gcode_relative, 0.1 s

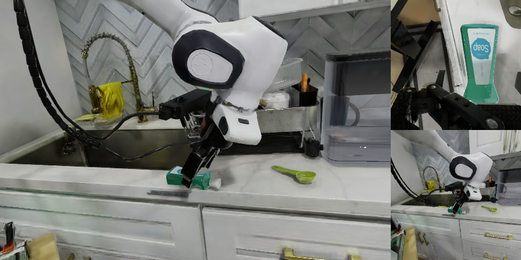R 455 -77 29, -22 46 -86, 91 42 0, 87. Camera 188 -498 306, 52 79 -32, 81 -58 -11

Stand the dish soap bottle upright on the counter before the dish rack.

G91 G1 X-0.3 Y0.5 Z-1.4
